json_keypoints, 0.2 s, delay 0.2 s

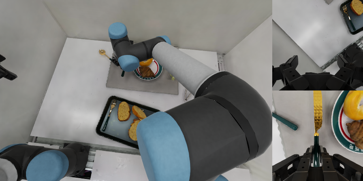R 535 120 83, 0 0 -100, -9 -100 1, 13. L 305 438 407, -1 -1 -100, -65 -76 1, 85. Camera 151 1 765, 34 4 -94, 12 -99 0
{"right": {"points": [535.2, 120.7, 203.4, 536.1, 136.6, 83.3, 533.2, 103.6, 83.5]}, "left": {"points": [307.0, 438.8, 526.8, 271.2, 398.1, 407.6, 339.3, 477.8, 406.0]}}

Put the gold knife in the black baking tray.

{"right": {"points": [535.2, 121.2, 208.8, 536.2, 131.0, 88.7, 534.5, 110.9, 88.8]}, "left": {"points": [306.9, 438.8, 526.8, 271.1, 398.1, 407.6, 339.3, 477.8, 406.1]}}
